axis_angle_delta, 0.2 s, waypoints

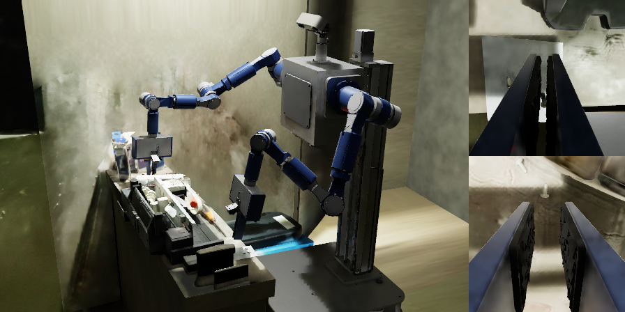R 594 -267 38, 9 1 -100, 98 15 9, 14. L 444 336 58, 20 -3 -98, 0 -100 3, 3. Camera 940 1678 841, -32 -88 -34, -94 34 0

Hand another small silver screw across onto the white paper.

right position: -0.1 0.0 -1.1; rotation: -0.62 0.27 0.74 0.6; gripper: 1.3
left position: -0.1 0.6 -1.3; rotation: 1.00 -0.08 0.01 1.2; gripper: 0.0
